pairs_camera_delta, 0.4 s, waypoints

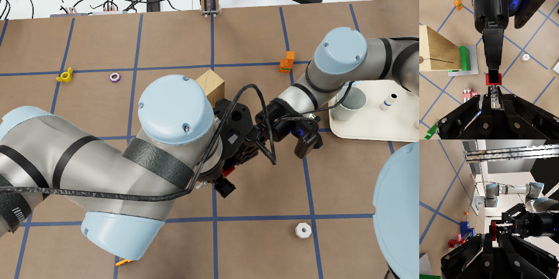R 31 52 630, -75 64 -16, -11 -37 -92, 11. L 5 71 620, 15 33 93, 63 70 -34, 17. Camera 809, -4 -41 -91

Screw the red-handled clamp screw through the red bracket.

R: position x=+0 y=+0 z=+0 rotation rx=+0.1 ry=+0.1 rz=+0.0 grip=-11 | L: position x=+0 y=+0 z=+0 grip=-14
